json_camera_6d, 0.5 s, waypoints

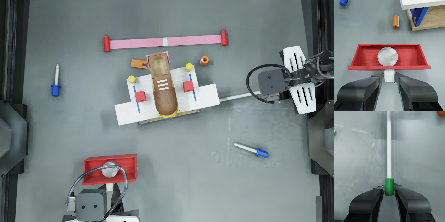R 276 -56 678, -24 14 96, -19 -98 9, 15. L -131 181 603, -4 -51 86, 100 -7 0, 16. Camera 714, -1 -7 -100
{"right": {"position": [0.276, -0.056, 0.678], "rotation": [-0.952, 0.160, -0.259, -0.189, -0.978, 0.092], "gripper": 0.015}, "left": {"position": [-0.131, 0.181, 0.603], "rotation": [-0.055, -0.856, -0.514, 0.998, -0.067, 0.005], "gripper": 0.016}}

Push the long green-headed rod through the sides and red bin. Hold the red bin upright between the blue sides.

{"right": {"position": [0.269, -0.053, 0.685], "rotation": [-0.951, 0.165, -0.261, -0.201, -0.972, 0.118], "gripper": 0.000}, "left": {"position": [-0.010, 0.119, 0.596], "rotation": [-0.106, -0.882, -0.460, 0.993, -0.114, -0.011], "gripper": 0.000}}
